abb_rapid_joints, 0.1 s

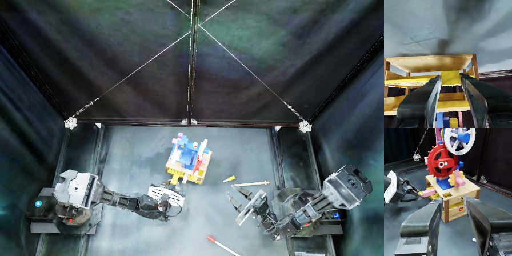R joints 34 -9 64 82 -83 -35, 48 -162 196, 69 72 -4, 73 -69 3, 27. L joints -6 18 28 60 53 59, 114 65 55, 67 -21 -71, 30 95 0, 24. Camera -214 21 1231, 45 -3 -89, 0 -100 3
T_ROB_R: MoveAbsJ [34.3,-8.8,64.4,81.6,-82.7,-34.8], vmax, fine, tool0;
T_ROB_R: g_MoveTo 26.5;
T_ROB_L: MoveAbsJ [-5.9,17.9,28.2,60.5,53.1,58.7], vmax, fine, tool0;
T_ROB_L: g_MoveTo 23.9;

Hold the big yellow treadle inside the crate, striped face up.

T_ROB_R: g_MoveTo 28.2;
T_ROB_L: MoveAbsJ [-5.1,18.2,27.7,61.2,52.3,59.3], vmax, fine, tool0;
T_ROB_L: g_MoveTo 12.6;
